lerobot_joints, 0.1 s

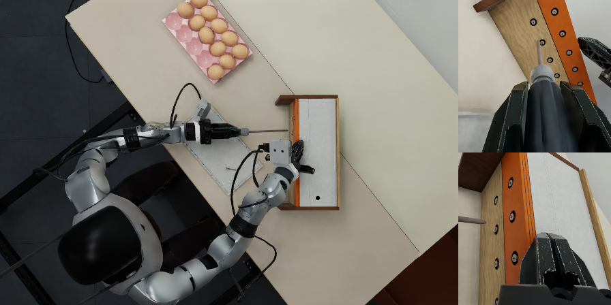R joints -64 -16 19 30 -14 32 28, 475 -53 130, 79 35 -50, 60 -57 56, 0. L joints -16 33 -17 2 -93 13 -5, 357 75 70, 84 -53 -6, -18 -39 90, 26. Camera 288 -3 1221, 2 3 -100, 83 -56 0
{"right_j1.pos": -63.7, "right_j2.pos": -15.9, "right_j3.pos": 18.8, "right_j4.pos": 30.3, "right_j5.pos": -14.3, "right_j6.pos": 32.2, "right_j7.pos": 27.6, "right_grip.pos": 0, "left_j1.pos": -16.1, "left_j2.pos": 32.5, "left_j3.pos": -17.0, "left_j4.pos": 1.7, "left_j5.pos": -93.0, "left_j6.pos": 12.5, "left_j7.pos": -4.8, "left_grip.pos": 32}

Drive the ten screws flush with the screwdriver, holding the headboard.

{"right_j1.pos": -63.0, "right_j2.pos": -15.5, "right_j3.pos": 19.2, "right_j4.pos": 30.9, "right_j5.pos": -13.9, "right_j6.pos": 33.2, "right_j7.pos": 28.6, "right_grip.pos": 0, "left_j1.pos": -15.9, "left_j2.pos": 32.0, "left_j3.pos": -17.3, "left_j4.pos": 1.1, "left_j5.pos": -93.3, "left_j6.pos": 12.6, "left_j7.pos": -4.9, "left_grip.pos": 0}
